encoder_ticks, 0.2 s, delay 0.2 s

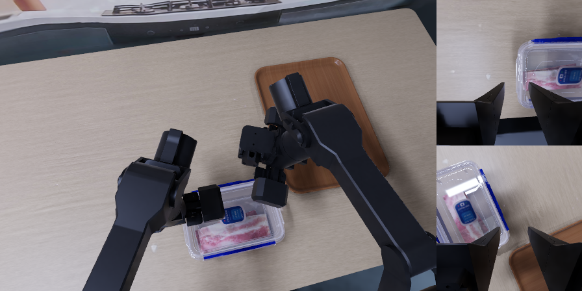R joints 5 103 93 -65 -16 -58, 384 -140 148, 21 29 -93, 90 -43 7, 39. L joints -28 107 95 -75 0 -25, 319 49 129, 6 -4 -100, -5 -100 4, 33. Camera 153 8 779, 42 -11 -90, -24 -97 1
2109,3221,3101,1308,1870,1392,39,1726,3260,3133,1198,2050,1758,33

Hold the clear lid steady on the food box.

2132,3371,3208,1221,1815,1168,25,1685,3338,3189,1145,2050,1714,27
